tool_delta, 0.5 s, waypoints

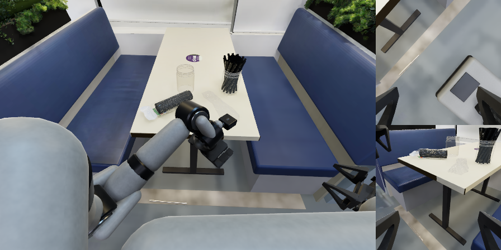R 440 516 280, -69 8 72, 73 1 69, 89. L 82 512 364, 28 93 25, 66 1 -75, 89. Base. Camera 647, 0 72 69, 100 0 0

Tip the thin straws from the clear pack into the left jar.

R500500500500500501499 L500499500501501500500 B524501511
